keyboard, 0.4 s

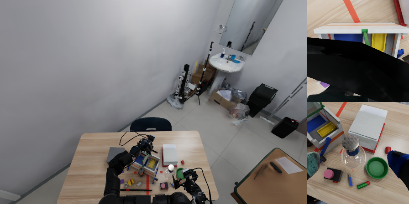R 192 975 296, -33 53 78, 92 0 39, 93. L -23 1007 467, 10 97 21, 89 1 -45, 5. Camera 1222, 1 71 70, 100 -2 0

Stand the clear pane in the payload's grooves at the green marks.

L> a1 f9 x5
